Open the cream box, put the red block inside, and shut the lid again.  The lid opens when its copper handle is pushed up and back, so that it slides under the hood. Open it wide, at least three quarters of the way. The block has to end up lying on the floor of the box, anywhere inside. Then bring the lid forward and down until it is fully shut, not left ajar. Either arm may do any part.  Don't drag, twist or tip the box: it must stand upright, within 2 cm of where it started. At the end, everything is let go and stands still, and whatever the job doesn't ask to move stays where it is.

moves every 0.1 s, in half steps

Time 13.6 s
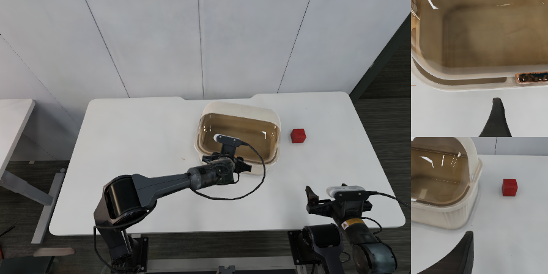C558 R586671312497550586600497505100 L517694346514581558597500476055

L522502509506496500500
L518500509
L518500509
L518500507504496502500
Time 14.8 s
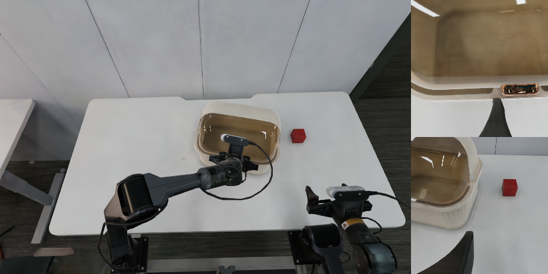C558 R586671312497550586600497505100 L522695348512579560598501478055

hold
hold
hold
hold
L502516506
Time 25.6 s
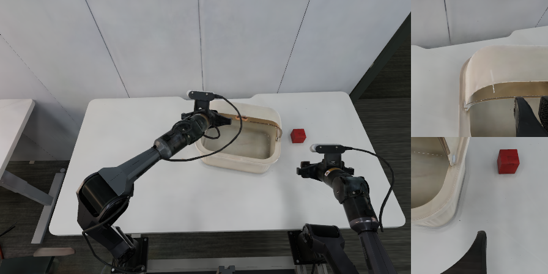C558 R590686339505577563600496498078 L500664377526562574597487477015

R520528577488502501500 L450494504500492502500
R520530579488502501500 L474504499
R520534581488502501500 L492510494
R522536581488502501500 L498512492
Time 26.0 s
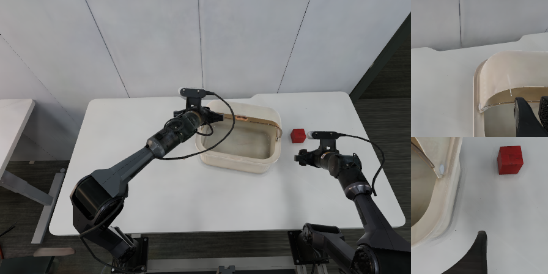C558 R593693351504583555600497497077 L495663379523562575597488480015

R524538581488502501500 L498512492
R524538581490502502500 L498510492
R517524559 L500508494
R517526557496500500500 L500504496
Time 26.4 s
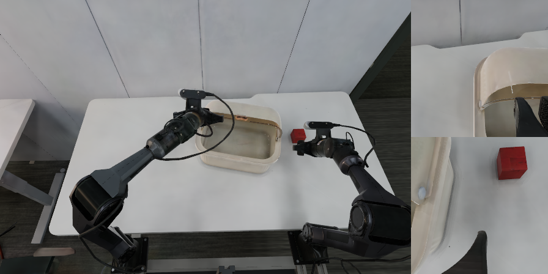C558 R595699362503587549600498496077 L495664378523563575597488481015

R519532563494500500500
R523540575492500502500
R519530557
R517530557496500500500
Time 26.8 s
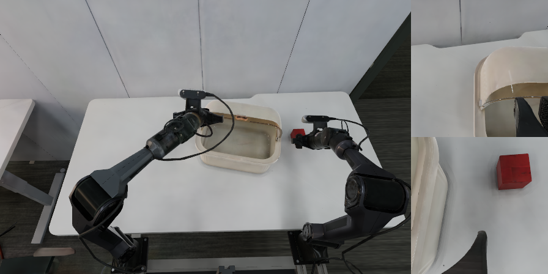C558 R597705372502589545600500496077 L495664378523563575597488481015

R519536563496502500500
R521540569496502502500
R517532555
R516526547498500500500
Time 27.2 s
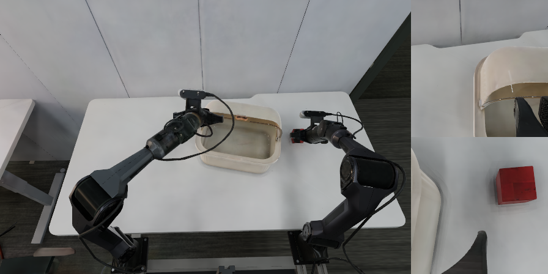C558 R599711380502591542600500495077 L495664378523563575597488481015

R514522543
R514522541498500500500
R514518535
R513516529
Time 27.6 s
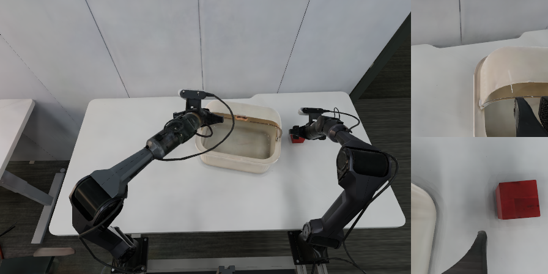C558 R600715387501591541600501495077 L495664378523563575597488481015

R511514521
R509512516
R509510516
R511510519
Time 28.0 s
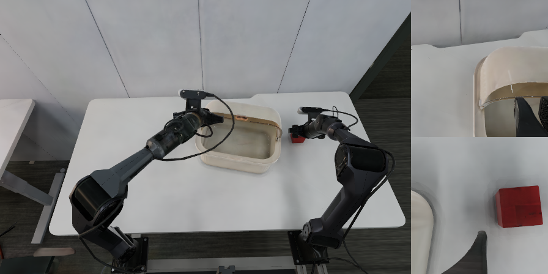C558 R601717389501591541600501495077 L495664378523563575597488480015

R511510519500500500500
R509506514
R510504510
R508500506
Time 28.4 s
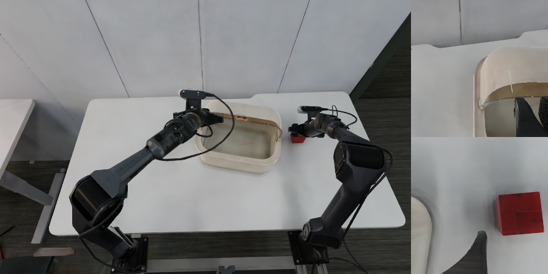C558 R601718391501591541600501495077 L495664378523563575597488480015

R508500502
R508502502
R508502502
R504502502
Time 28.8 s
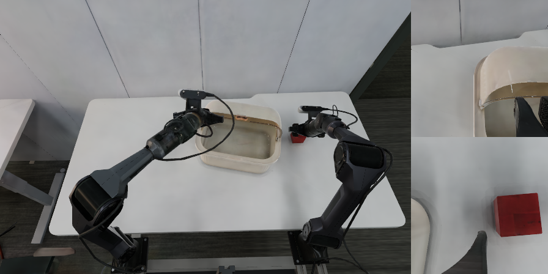C558 R602718391501591541600501495077 L495664378523563575597488480015

R502500500
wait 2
R502514502498496500500
R504530506498494500500
R505550512500490500500
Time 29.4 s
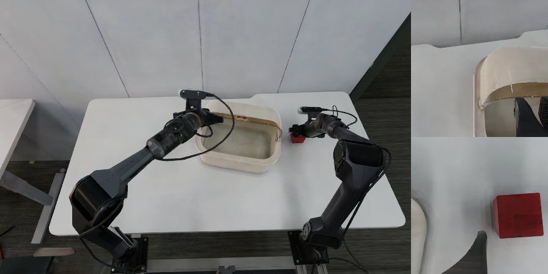C558 R602722392500592539600501497077 L495664378523563575597488480015

R505562520502488500500
R505560526504492500500
R503556528
R503542526
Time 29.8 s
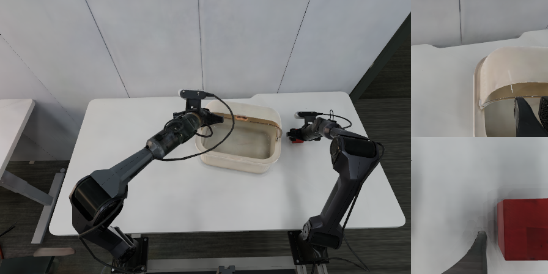C558 R603732394498592539600502501077 L495664378523563575597488480015

R501532524
R501516516
R500504510
R498498508502500498460
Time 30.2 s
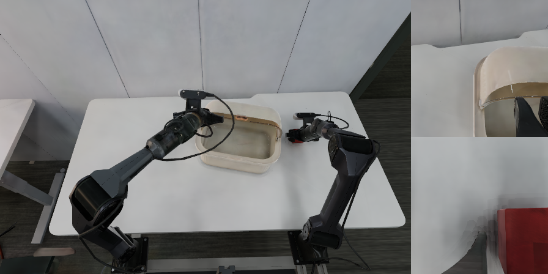C558 R603736396498592539600502501077 L495664378523563575597488480015

R498496506502500498460
R498496506502500500460
R498498504502500500460
R498498504502500500460
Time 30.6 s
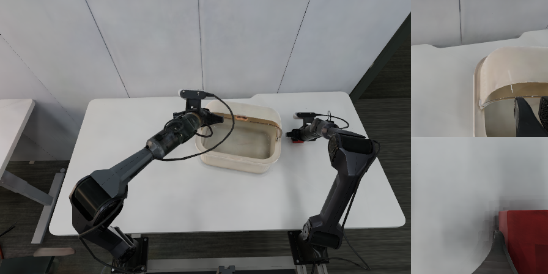C558 R603736396498592540600502501050 L495664378523563575597488480015

R498498504502500500460
R500480494
R501462484
R499434472
R498414462
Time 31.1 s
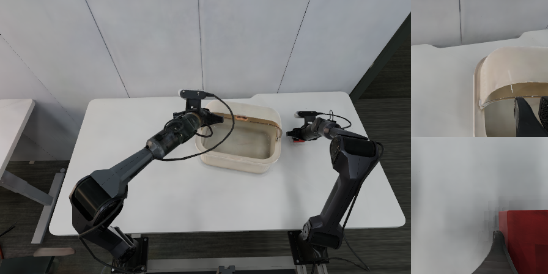C558 R603730395498591541600502501050 L495664378523563575597488480015

R499436470
R503466480
R505490486
R503496486
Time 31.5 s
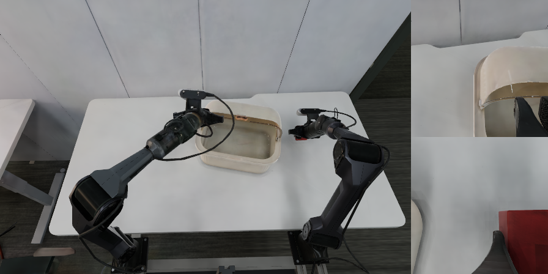C558 R603724393498591541600502502050 L495664378523563575597488480015

R503496488
R502494490
R502494494
R502496496
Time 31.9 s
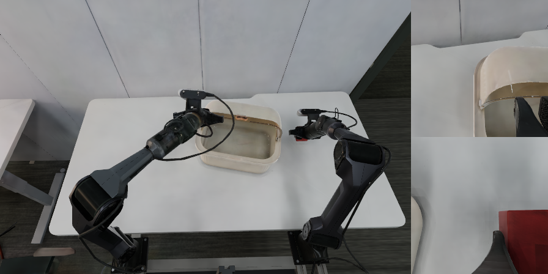C558 R603724392498591540600502502050 L495664378523563575597488480015

hold
hold
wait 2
R491478482498502502490
R482458463498502506490
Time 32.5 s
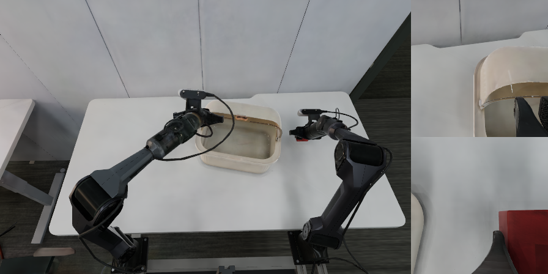C558 R602722390498592540600502501050 L495664378523563575597488480015

R471436443498506510490
R461424430499506512490
R452420422499508514490
R446422419499510514490
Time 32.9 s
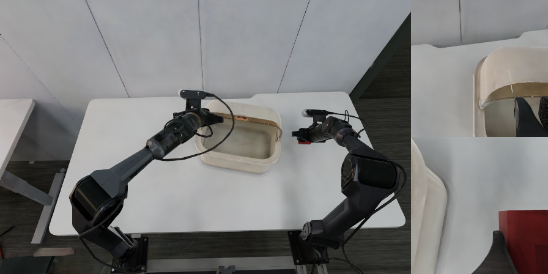C558 R598708378495591540600507497050 L495664378523563575597488480015

R443436427502508510490
R445448433504506504490
R453460442504504500490
R451466444508502498490
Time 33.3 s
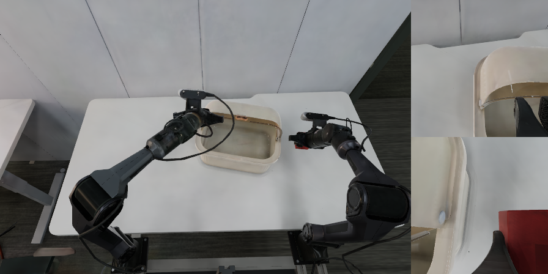C558 R590699367494590543599510493050 L495664378523563575597488480015

R448468448510502496490
R448470454512500497490
R463478472510500496490
R465484484510500500490
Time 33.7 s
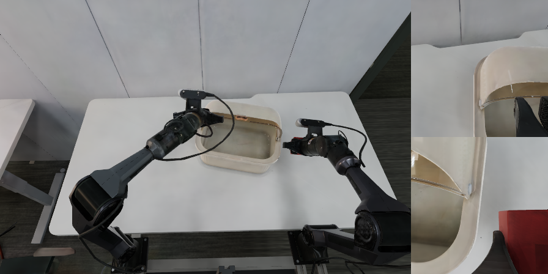C558 R582694359496588547599508493050 L495664378523563575597488480015

R464488492510498502490
R462488496510498504490
R466488500510498502490
R470488503510498502490
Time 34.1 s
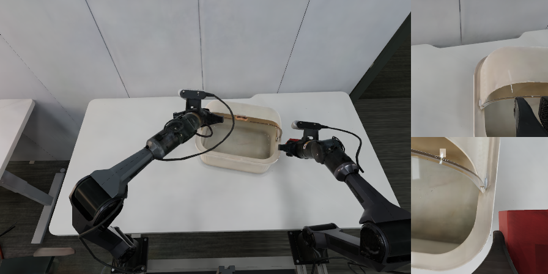C558 R577692357495586550599510493050 L495664378523563575597488480015

R474490503508498502490
R478492503508496502490
R478492503508496502490
R478492503508496502490
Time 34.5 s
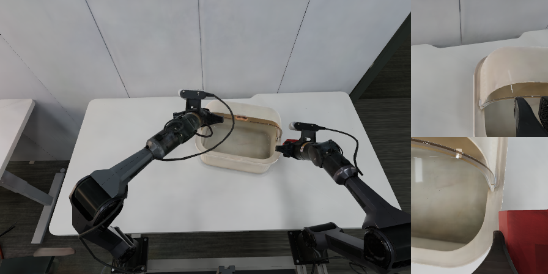C558 R575692356494585552599511494050 L495664378523563575597488480015

R480492505506498502490
R484492505
R490494508
R492496508
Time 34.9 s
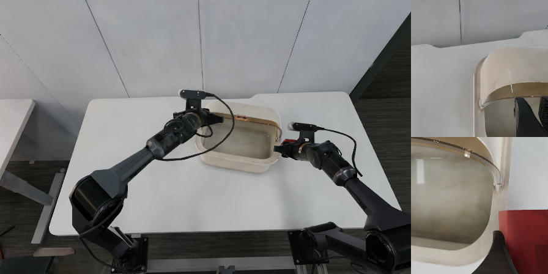C558 R573691356493584553599511494050 L495664378523563575597488480015

R494496508
R494496508
R494496508
R494496506
R496496506
R498498504
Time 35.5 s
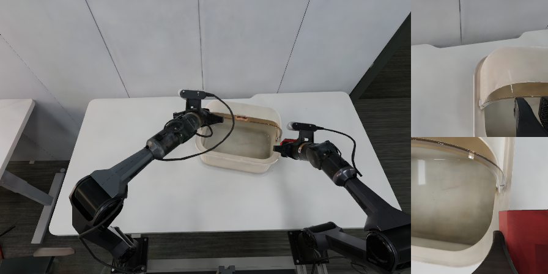C558 R573691356493584554599512495050 L495664378523563575597488480015

hold
hold
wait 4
R470498503504496502490
R440494505506494502490
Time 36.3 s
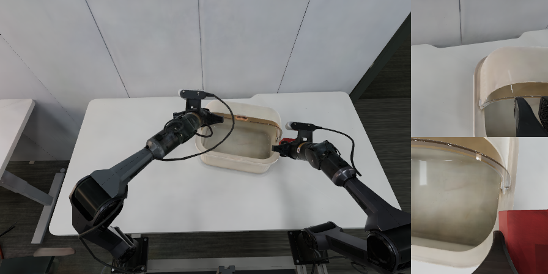C558 R570690357491583555599512497050 L495664378523563575597488480015

R436494507506494504490
R432494509508496504490
R425496511508496506490
R415496510510496508490
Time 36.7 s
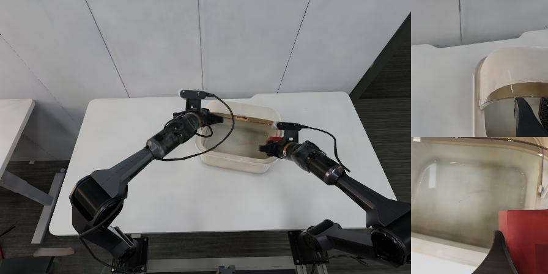C558 R557689358487580559599515502050 L495664378523563575597488480015

R438496509508496506490
R441504517510500504490
R437510525512502503490
R432514531512506503490
